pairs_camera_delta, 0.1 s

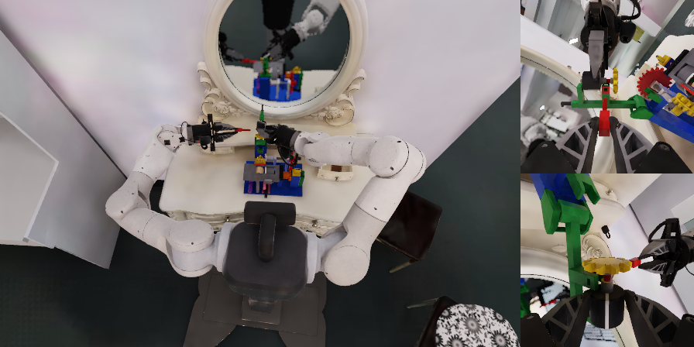R 10 -178 1168, -75 -36 56, -66 36 -66, 35. L -103 -169 1190, 97 -10 20, -2 86 52, 11. Camera 1242, 1 -47 -88

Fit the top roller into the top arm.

R: position x=-1 y=-1 z=+3 rotation rx=-0.1 ry=+0.0 rz=-0.2 grip=-35 | L: position x=+0 y=+0 z=+0 rotation rx=+0.0 ry=+0.0 rz=+0.0 grip=-11
